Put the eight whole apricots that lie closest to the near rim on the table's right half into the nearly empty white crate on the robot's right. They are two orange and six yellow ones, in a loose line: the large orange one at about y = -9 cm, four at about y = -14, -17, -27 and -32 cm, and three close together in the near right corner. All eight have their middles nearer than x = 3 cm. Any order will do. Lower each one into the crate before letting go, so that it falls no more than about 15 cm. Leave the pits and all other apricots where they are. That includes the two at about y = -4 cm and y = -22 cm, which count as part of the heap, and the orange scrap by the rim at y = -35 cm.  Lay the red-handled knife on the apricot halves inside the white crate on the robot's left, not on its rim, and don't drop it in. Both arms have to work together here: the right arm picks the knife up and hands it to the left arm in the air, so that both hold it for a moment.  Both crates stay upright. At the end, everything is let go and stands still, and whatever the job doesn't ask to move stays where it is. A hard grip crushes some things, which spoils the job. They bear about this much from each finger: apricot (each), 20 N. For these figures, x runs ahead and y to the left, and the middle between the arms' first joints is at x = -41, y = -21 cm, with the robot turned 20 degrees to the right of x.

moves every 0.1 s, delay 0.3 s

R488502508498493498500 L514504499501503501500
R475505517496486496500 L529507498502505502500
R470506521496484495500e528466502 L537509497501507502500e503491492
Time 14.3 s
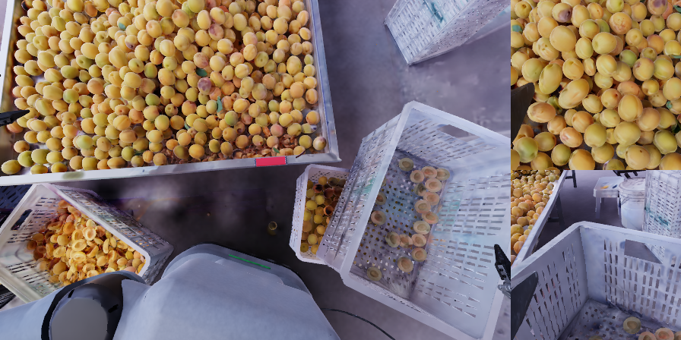C579 R624616241492527596600500508102e574633108 L380615313559558556567504426102e358604189

R471507520496484495500e528462502 L537509496501507502500e503487492
R472509518494485495500 L535512496501507503500
R473507519495485495500 L536510495502507503500
R472506519496484495500 L537509496502507503500
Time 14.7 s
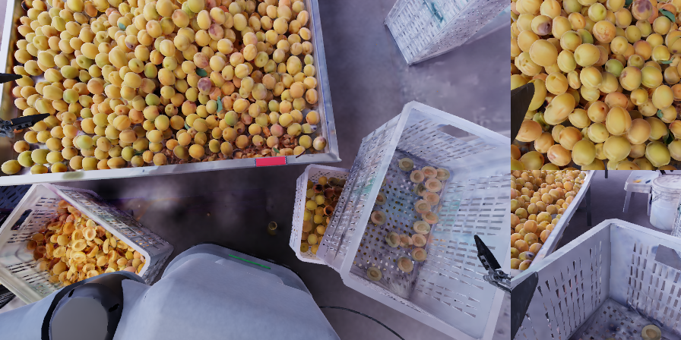C579 R612618249474533591595494530102e584625111 L392618312562558553561507421102e358603187

R472506519495484495500e534476522 L537509496502507503500
R472506520495484495500e534475525 L537509497501507502500
R472506520495484495500 L538509496501507502500
R472506519496484495500 L537509496502507502460e498498505
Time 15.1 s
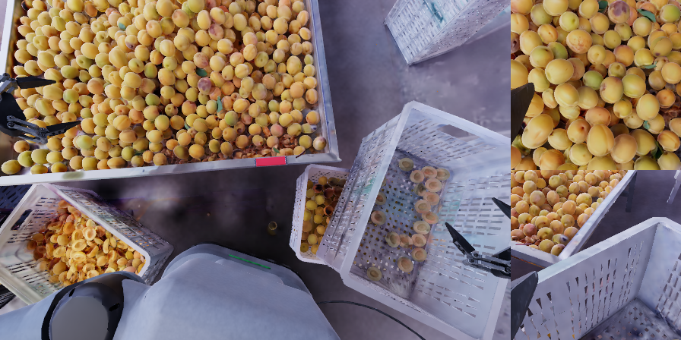C579 R600621257457541580585490551102e597616118 L406622310564560549553512416102e359602187

R472505519496484495500 L538509496502507502460
R472506519495484495500 L537511496501507503465
R472505520496484495500 L538510496501508503484
R473505520496485495500 L537510496501507502495
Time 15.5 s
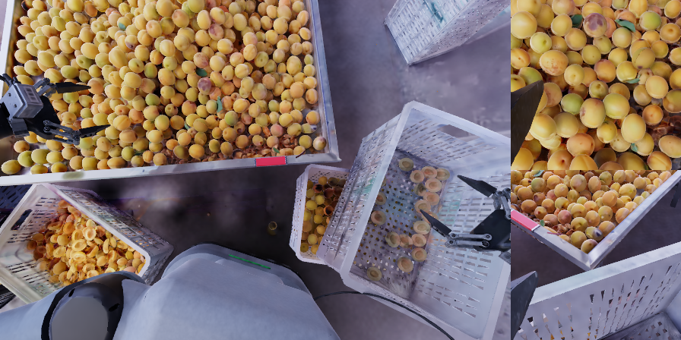C579 R588623266443550565570488571102e611609132 L421625309566560545545516412072e358603189

R473506520496485495500 L536510496502507502500
R473505520496484495500 L537510495502507502500
R473505519495484495500 L537509496502507503500
R473505520495485495500 L536510495501507503500
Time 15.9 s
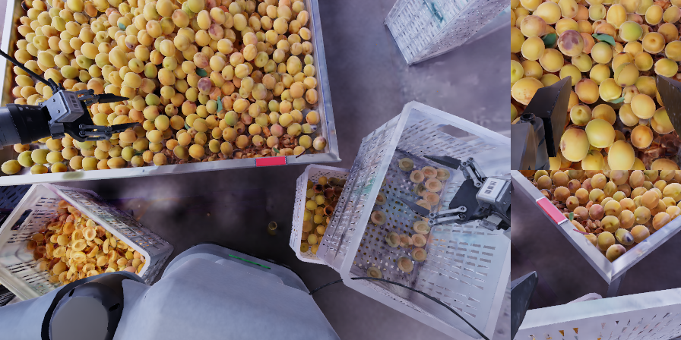C579 R576626274434558547551489586102e623603151 L435629307568562540535519409057e357603195

R473505521496485495500 L536509495501507502500
R473505520496484496500 L536510496501507502500
R474505520496485496500 L535510496501507503500
R486504513497492497500 L521507496501504502500
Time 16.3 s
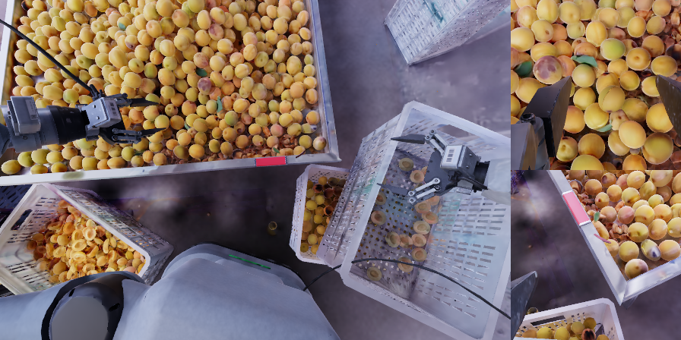C579 R564628282430566526528492596102e629599174 L450632306570563535526523406057e355603202

R489503511498493498500 L514504497501503501500
R487503512498491497500 L513504499
R484503512497491497500e492484535 L514504498500503501500
R490501509498495498500e493483522 L510503498
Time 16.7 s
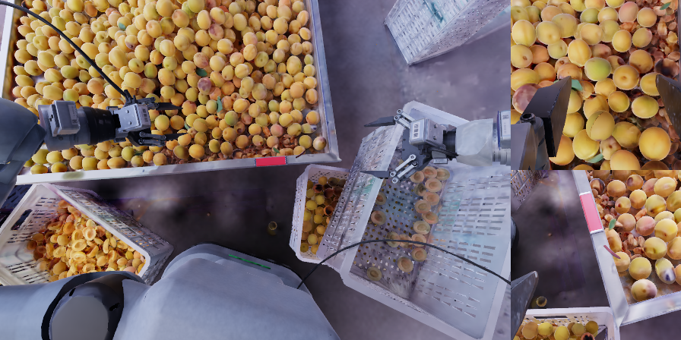C579 R556629288430570512512495599102e629594193 L460635305570564531519525405057e354603210

R494501507499496498500 L508503499500502501500
R494502506499496498500 L508503499
R494502506499496499500 L508502499
R495501505499497499500 L506502499501501500500
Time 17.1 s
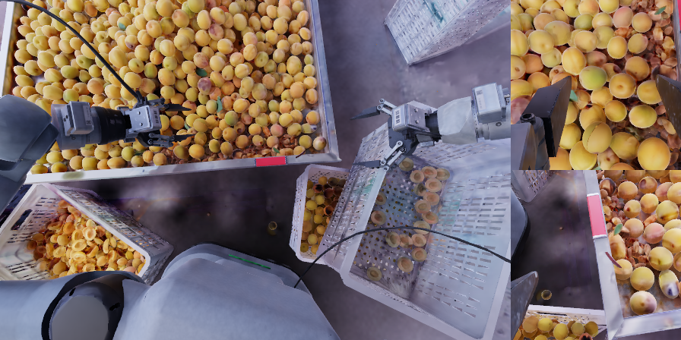C579 R551630292431573502501498600102e627590204 L464636304570565529516526405057e354603213

R496501504499498499500e494485509 L505502499
R496501503499497499500e494482508 L505502499500501501500
R498502504 L505502499
R497502504499498499500 L505501499500502500500
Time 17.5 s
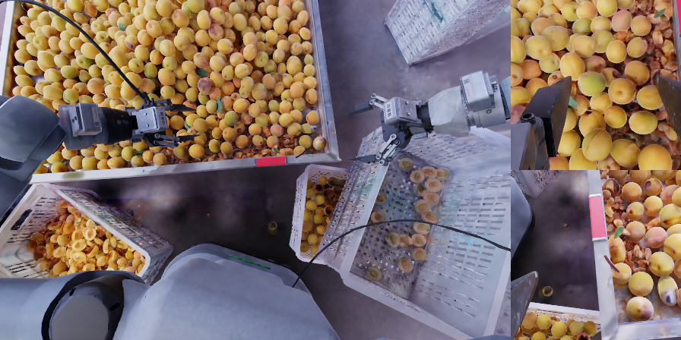C579 R548631293432573498496500600102e625587209 L466637304571565529515527405057e354603215

R497501503 L504501499
R498500501e497491503 L502501500
Re498492500
hold
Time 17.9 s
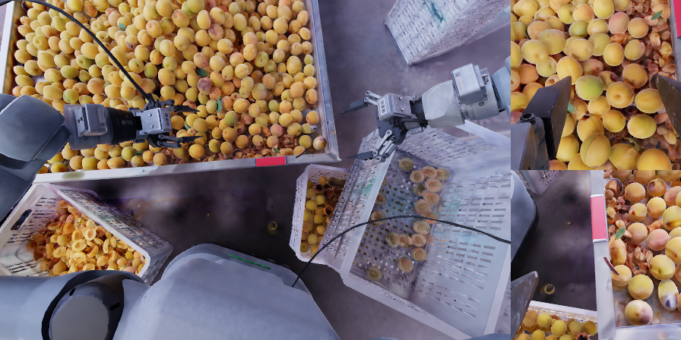C579 R546631295433574495493500600102e623583211 L468637304571565528513527405057e354603217

hold
hold
hold
hold
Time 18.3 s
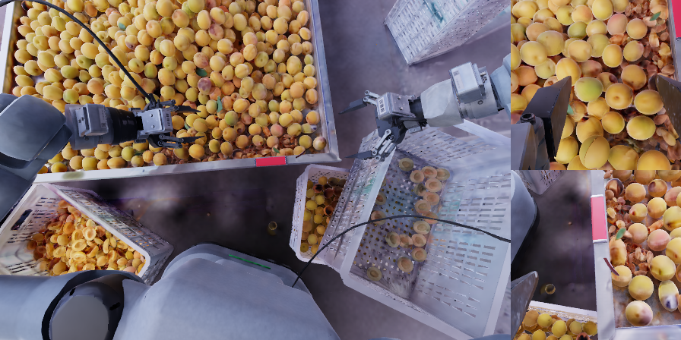C579 R546631295433574495494501600102e623582212 L468637304571565528513527404057e354603217

R492512499500499499460
R483524497500499499460
R478531492499499499464
R478531491499499499483
R478530492499499499493e497498505
R478531492e496496507
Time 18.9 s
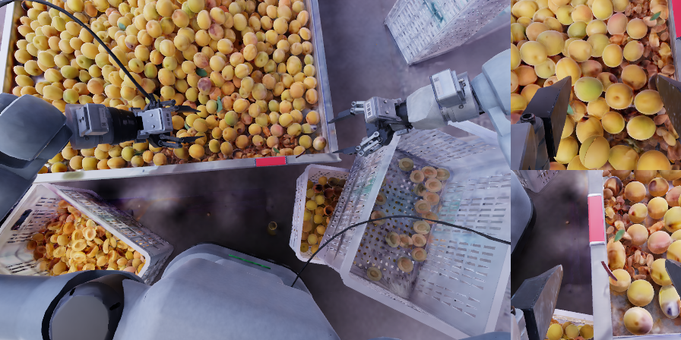C579 R541639295434575496493500600061e622583213 L468637304571565528513527404057e354603217

R480530492
R482526493500499499500
R487518494
R489514495
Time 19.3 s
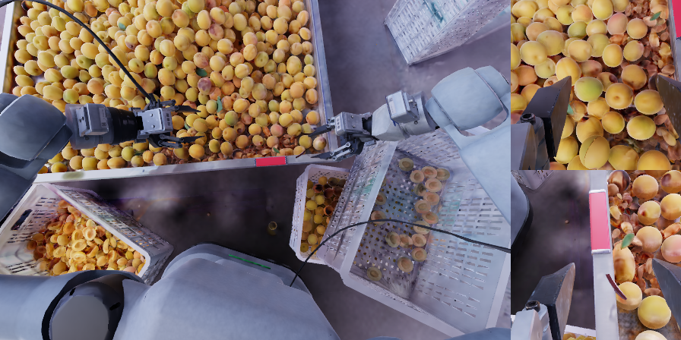C579 R533651293435576495493500600055e622583216 L468637304571565528513527404057e354603217

R491514496
R491514495499499499500
R495508497
R496506498
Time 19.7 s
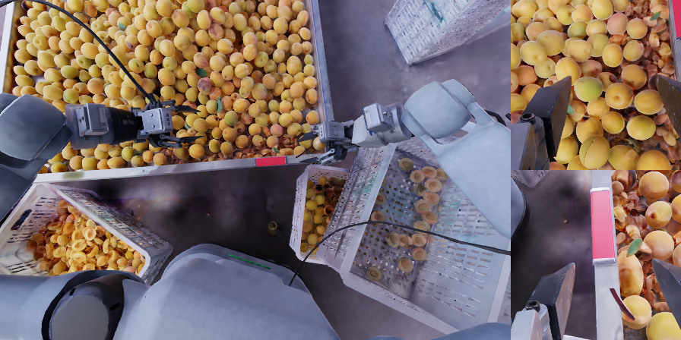C579 R528657292435576495493500600055e621585218 L468637304571565528513527404057e354603217

R496507498
R495507497
R496506497
R497506498
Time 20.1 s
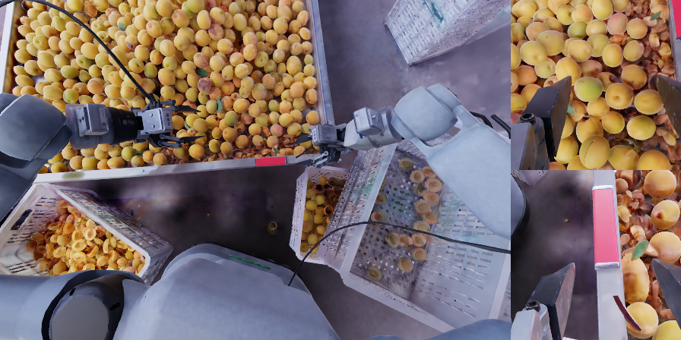C579 R526660291436576495492500600055e621586219 L468637304571565528513527404057e354603217

R497506498
R496506498
R497505498
R499503498
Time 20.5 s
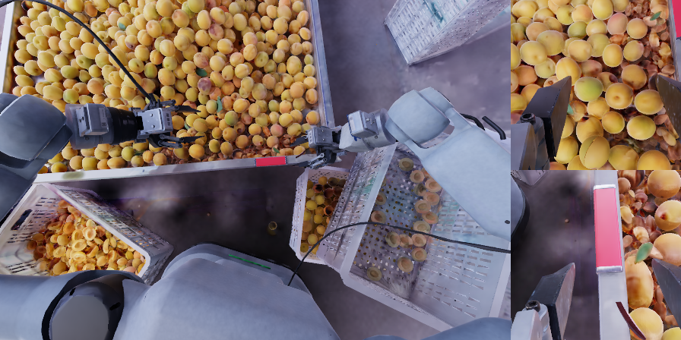C579 R524662291436576495492500600055e620586220 L468637304571565528513527404057e354603217

hold
hold
hold
R494509498500500499488
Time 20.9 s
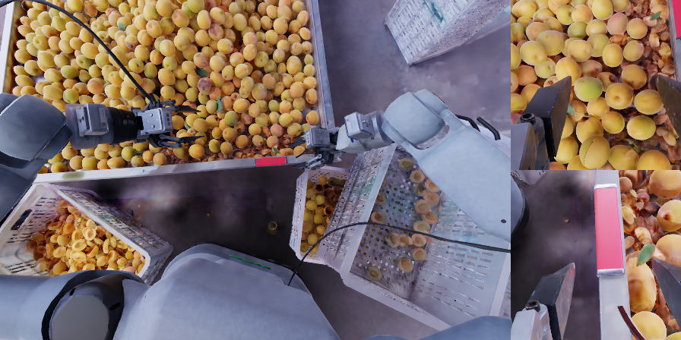C579 R524663291436576494492501600055e620587221 L468637304571565528513527404057e354603217

R489518498500500499488
R488519496499499500492
R491516497
R493511499
R494509498
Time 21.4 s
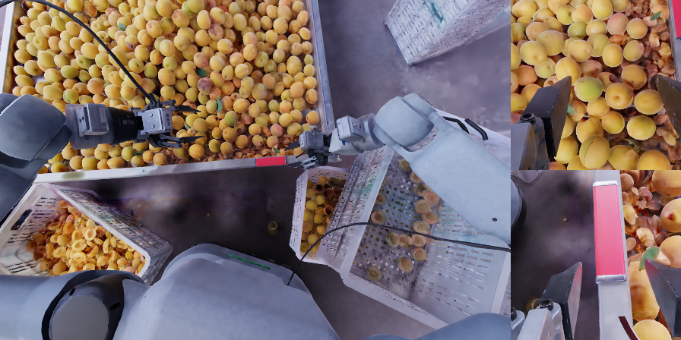C579 R520669290437577494492501600044e619588223 L468637304571565528513527404057e354603217

R497506499
R499505499
R500502500500501499460
R500501500500501499460
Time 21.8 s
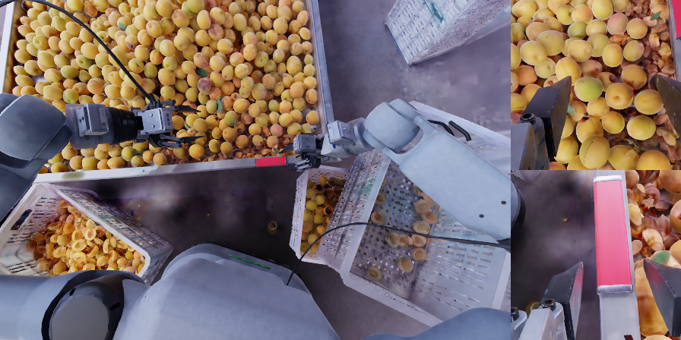C579 R518673290436577494492501600044e619590225 L468637304571565528513527404057e354603217

R499499500500500500470
R500499500500500500477
R500499501500500500477
R500499501500500500477
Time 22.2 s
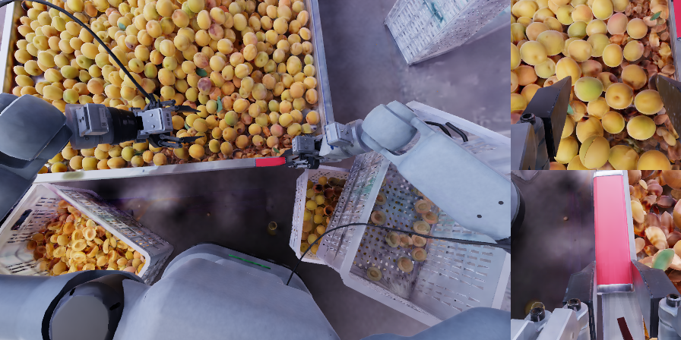C579 R518673290437577494492501600025e619590225 L468637304571565528513527404057e354603217

R499489501
R499479501
R491466507502499500490
R483458511503499499490
R471460520508499495490
R465467525513499492490
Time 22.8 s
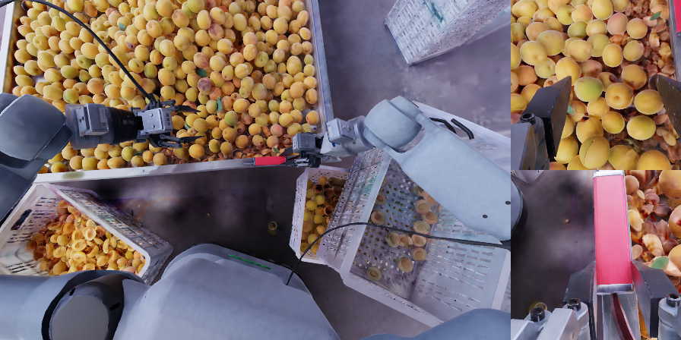C579 R517666290437578494492502600025e617586226 L468637304571565528513527404057e354603217

R461470523513498491490
R462471522513498491490
R462470525513498491490
R462470526513498492490e459460519
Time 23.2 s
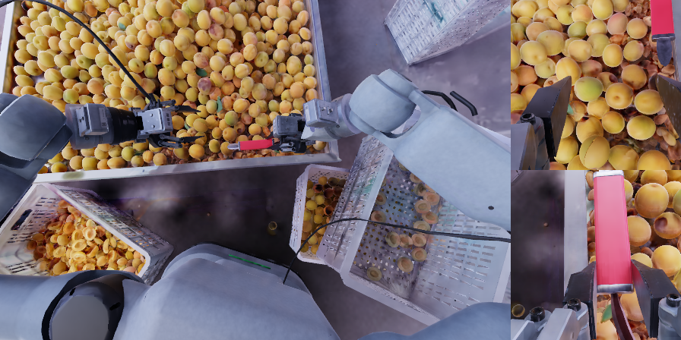C579 R504652299446584504491489599025e609576233 L468637304571565528513527404057e354603217

R477481516508499496490e474472509
R496494506503500498490
R503501503
R501499502
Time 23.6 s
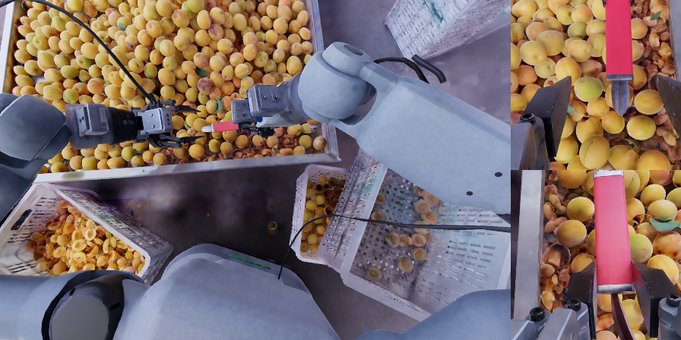C579 R489641308454587517486474596025e598566241 L468637304571565528513527404057e354603217

R501499502
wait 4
L507508503500500500491
L512513505500500501491
L511512501500500501490
L510509500500500500495
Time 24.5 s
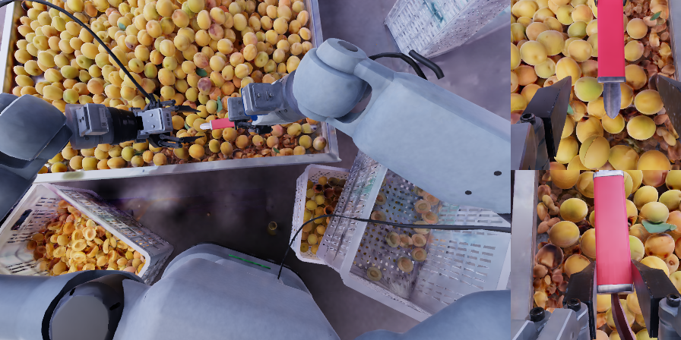C579 R490642308455588517486474596025e596564241 L469638305571565529514527405054e355603219

L510509500
L509509500
L507507500
L506505499
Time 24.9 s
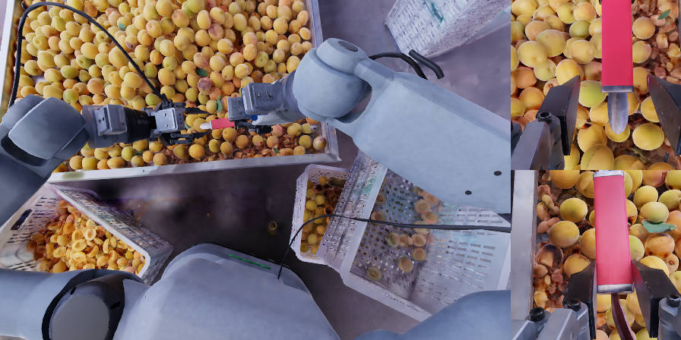C579 R490642308455588517486474596025e596564241 L473642307570565529514527405045e355602223

L505504499
L505504499
L505504499e501505505
L505503499e501505505
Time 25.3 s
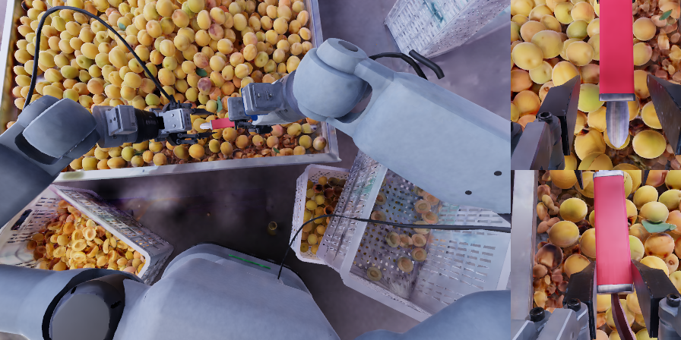C579 R490642308455588517486474596025e596564241 L475645307570565529514527405045e355603225

L505502500
L504501499500501500491
L502500499500501500491
L501500499500500500482
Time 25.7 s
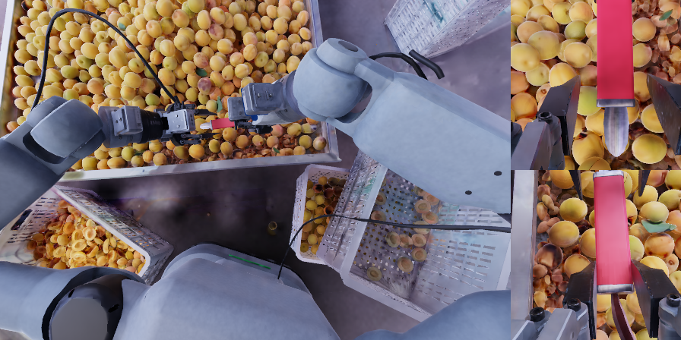C579 R490642308455588517486474596025e596564241 L477646308570565529514527405045e355604227

L500500499500500500482
L500500499500500500482
L501499499500501500484
L501499499500501500484
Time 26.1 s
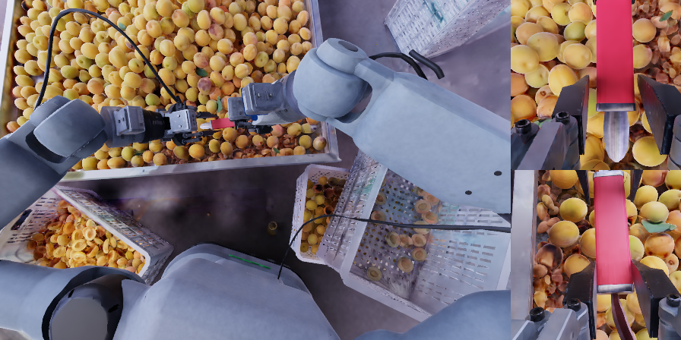C579 R490642309455588517486474596025e596564241 L477646308570565528514527405025e355604228

L500500499500500500491
L500500499500500500491
L500499499500500500491
hold
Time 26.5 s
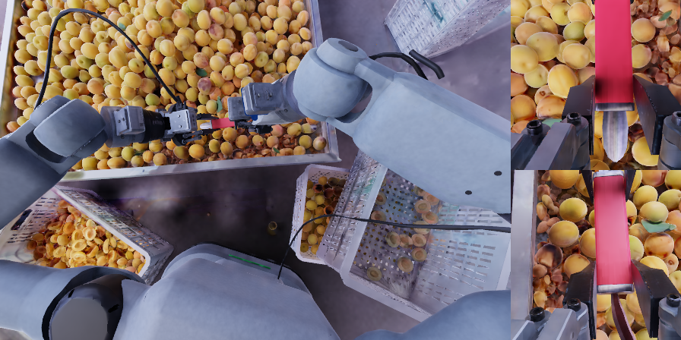C579 R490642308455588517486474596025e596564241 L477646307570566528513527405025e355604228

L500500500
L501500500
R500500500500500500533
R500500500500500500533
R500500500500500500527
R500500500500500500509
hold
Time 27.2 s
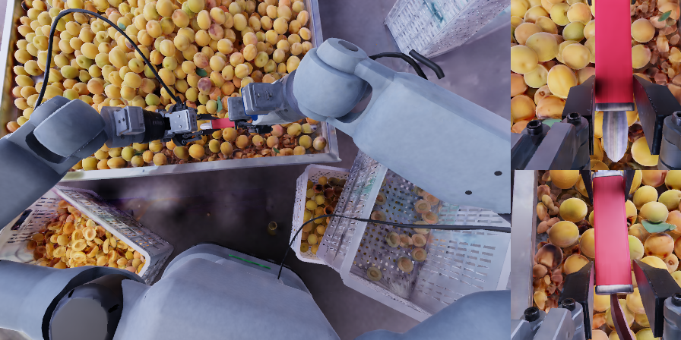C579 R490642308455588517486474596047e596564241 L477646307570566528513527405025e355604228

hold
hold
hold
R511491497499498496500 L490497500500498500490
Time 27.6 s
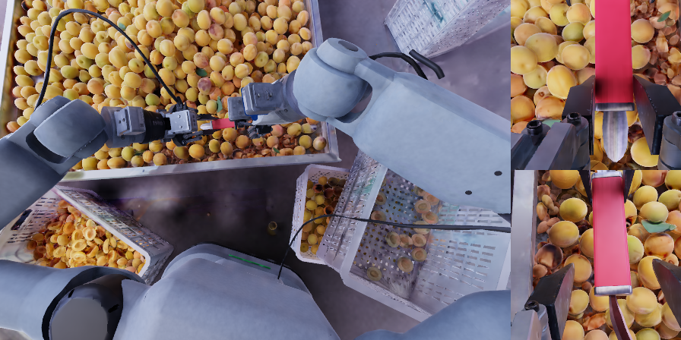C579 R490642308455588517486474596056e596562240 L477646307570566528513527405025e355604226

R523481495498495493500 L482495501499497500490
R526473498499494493500 L478494501499496500490
R519481500499496495500e492477488 L484496502499497500490
R522495501499496495500e494483491 L478495501499496500490
R531507500498495492500 L468492501498494500490
R534513502498495492500 L463491501498493500490
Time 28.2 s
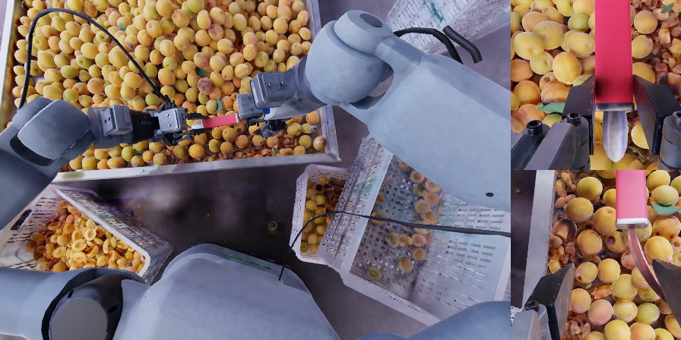C579 R499634306462592511477479595056e595557237 L471645307569566530517525405025e355604220

R532515503498495493500 L463491500498493500490
R530519502497495493500 L463492499498493501490
R529520501497494493500 L463493498499493501490
R528522501498494492500 L464494496498493500490
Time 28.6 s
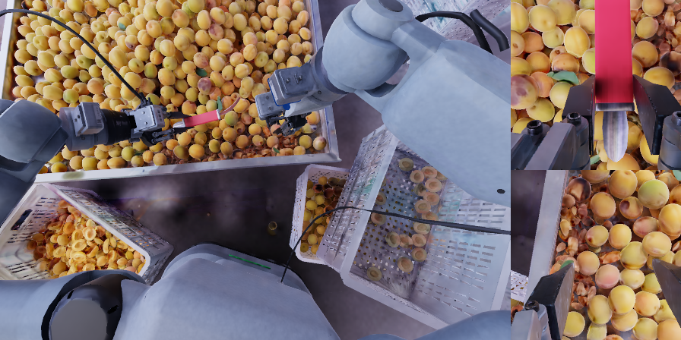C579 R512638306472596506467484593056e594554235 L457642307566567533525522406025e355604210

R528522501498494492500 L464494494498493500490e506493469
R527523500497494493500e492496504 L463495493498493500490e507492468
R527524500497495493500e491495504 L464497491498493500490
R528524501498495492500 L464497490498493500490
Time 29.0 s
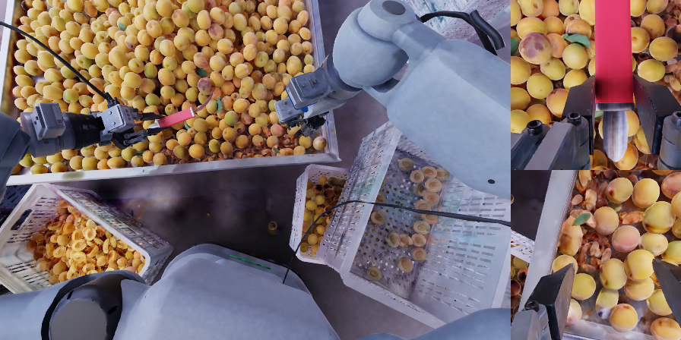C579 R525647306483598501458491590056e593554236 L443639305563568538534520408025e356604198

R527524501498494492500 L465498488498493501490
R525525500497494492500 L465499487498493501490
R525525500497494492500 L466500485497494500490
R521521500498495494500e490499507 L466501484497494500490
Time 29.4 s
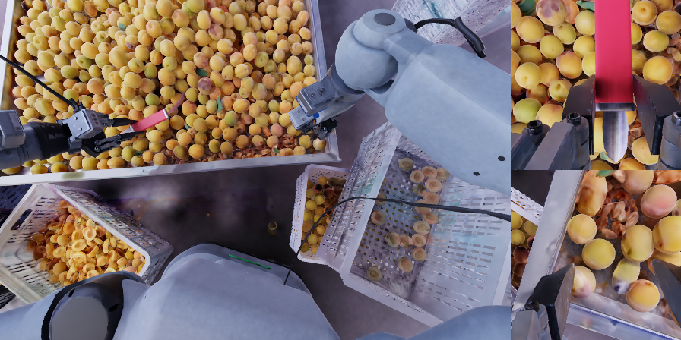C579 R536656307494600497450499587056e591554238 L428638301558570541542517411025e359603185

R517518499498496495500e490497506 L466501484498493500490
R516515500498496495500 L467502482498493500490
R515515501498497495500 L468503481498493500490
R508509500499498497500 L469505479497493500490e518490473
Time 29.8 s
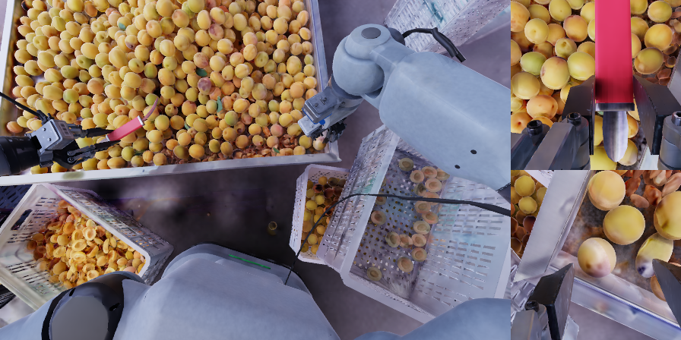C579 R545665307503600494444507582056e588555241 L415638295555571544550514415025e364601174

R501503499 L470505478497493500490e518489475
L471506477497493500490
L471507476497493501490
Re495495500 L472507475497493501490
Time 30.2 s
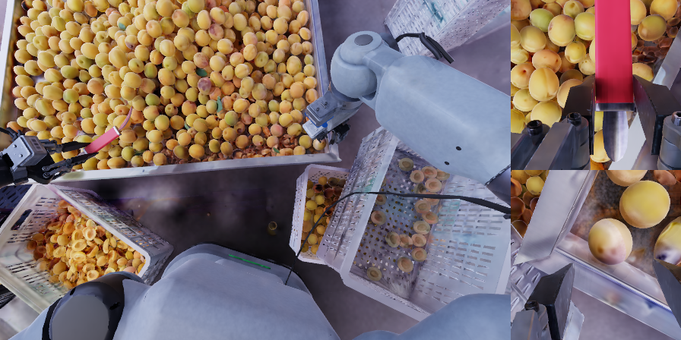C579 R549669307508599493442511581056e587556243 L403639287550573546558512419025e371600163

Re494494500 L474507475498494500490
L474508474498494500490
L474509474497493500490
L476509473497493500490
